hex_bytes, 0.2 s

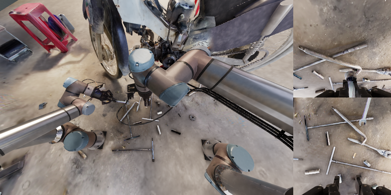R -27 477 199, 0 100 0, -11 0 99, 32. L -304 624 263, 68 72 -12, 17 0 99, 11. Camera 782, -5 91 41, 100 6 0

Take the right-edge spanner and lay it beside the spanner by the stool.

7FD7FE7FC800800800A3B9BC939646617809605FFD
